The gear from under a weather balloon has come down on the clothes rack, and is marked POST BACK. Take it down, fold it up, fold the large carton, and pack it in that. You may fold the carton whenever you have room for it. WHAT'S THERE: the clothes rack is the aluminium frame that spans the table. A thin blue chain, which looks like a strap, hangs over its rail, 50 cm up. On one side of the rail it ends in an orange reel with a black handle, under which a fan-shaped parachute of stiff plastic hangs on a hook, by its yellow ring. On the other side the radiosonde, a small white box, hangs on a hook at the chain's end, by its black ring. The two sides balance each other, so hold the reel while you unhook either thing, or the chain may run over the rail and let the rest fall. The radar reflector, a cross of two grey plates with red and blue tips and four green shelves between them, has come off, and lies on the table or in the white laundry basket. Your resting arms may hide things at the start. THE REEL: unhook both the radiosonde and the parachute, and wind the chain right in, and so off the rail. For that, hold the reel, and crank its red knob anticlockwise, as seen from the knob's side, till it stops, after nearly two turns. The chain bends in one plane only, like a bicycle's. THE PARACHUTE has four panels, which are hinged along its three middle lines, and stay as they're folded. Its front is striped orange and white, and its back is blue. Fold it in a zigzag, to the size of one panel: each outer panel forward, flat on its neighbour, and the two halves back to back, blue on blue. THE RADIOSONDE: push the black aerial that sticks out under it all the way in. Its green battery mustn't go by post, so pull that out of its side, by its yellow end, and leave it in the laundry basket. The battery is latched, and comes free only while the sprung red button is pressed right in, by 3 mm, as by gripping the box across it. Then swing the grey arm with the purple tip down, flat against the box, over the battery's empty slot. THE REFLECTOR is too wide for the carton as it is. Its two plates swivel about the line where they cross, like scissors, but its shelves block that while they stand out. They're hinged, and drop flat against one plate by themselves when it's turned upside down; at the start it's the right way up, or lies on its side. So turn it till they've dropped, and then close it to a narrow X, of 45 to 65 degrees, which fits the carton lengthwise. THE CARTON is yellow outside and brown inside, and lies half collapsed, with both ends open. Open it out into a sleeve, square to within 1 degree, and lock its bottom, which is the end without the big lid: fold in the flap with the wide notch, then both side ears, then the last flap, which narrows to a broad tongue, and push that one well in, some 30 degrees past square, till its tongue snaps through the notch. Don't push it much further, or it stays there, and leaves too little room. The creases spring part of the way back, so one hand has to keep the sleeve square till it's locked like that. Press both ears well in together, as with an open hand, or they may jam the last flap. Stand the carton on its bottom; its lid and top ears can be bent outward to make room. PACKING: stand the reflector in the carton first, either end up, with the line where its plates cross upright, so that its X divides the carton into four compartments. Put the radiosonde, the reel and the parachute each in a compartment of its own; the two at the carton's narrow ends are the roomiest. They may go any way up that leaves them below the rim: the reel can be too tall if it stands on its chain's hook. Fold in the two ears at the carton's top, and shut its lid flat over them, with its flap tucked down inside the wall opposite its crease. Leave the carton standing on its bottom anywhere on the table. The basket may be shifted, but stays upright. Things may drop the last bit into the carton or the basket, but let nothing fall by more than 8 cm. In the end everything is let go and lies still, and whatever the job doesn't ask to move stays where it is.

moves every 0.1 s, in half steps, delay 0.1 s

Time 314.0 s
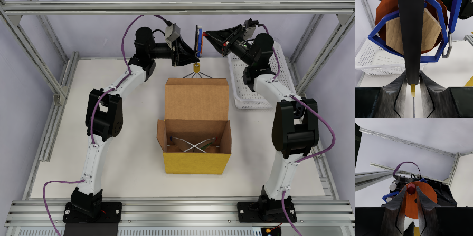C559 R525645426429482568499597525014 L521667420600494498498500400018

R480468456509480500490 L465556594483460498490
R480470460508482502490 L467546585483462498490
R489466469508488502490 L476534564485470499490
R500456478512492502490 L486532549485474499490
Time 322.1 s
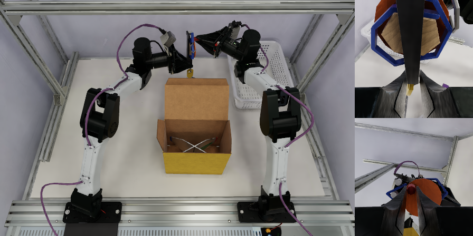C559 R517659436418490556497599513014 L515681426597500523522479405018

R512518515496510498490 L518414462531512493490
R512518515496510498490 L518414462531512493490
R512518515496510498490 L518414462531512493490
R513490505500512500490 L515416485531512492490
R514460491504512500490 L512420506531512492490
R513456489504512500490 L510422512531510493490
R511428479504508502490 L507448508528508494490
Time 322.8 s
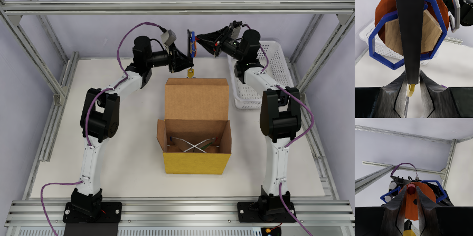C559 R518659437420490559498599514014 L516677426598498519519482403018

R505404469504502502490 L501486498520502497490
R502410470 L499502497515502497490
R501388464507498504490 L497508496513500497490
R501358458515498506490 L497508494510500498490
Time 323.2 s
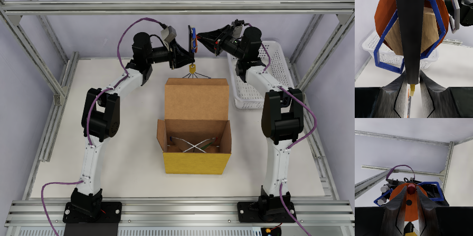C559 R519657437422494562500599510014 L517674426598495517517488402018

R503358459519500507490 L497508492509502500490
R505360460520500508490 L497504492507502499490
R507360452527500509490 L499506497506502501490
R509358444528500510490 L497512501
